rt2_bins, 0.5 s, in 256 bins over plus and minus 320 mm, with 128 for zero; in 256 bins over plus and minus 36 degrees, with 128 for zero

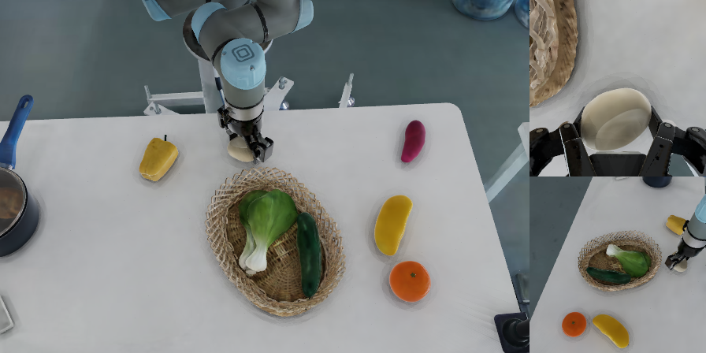R 334 213 20, 0 0 -100, -34 -94 0, 72. Camera 859 481 995, -44 -18 -88, -42 91 2

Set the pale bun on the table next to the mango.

0 125 150 149 128 128 141 165
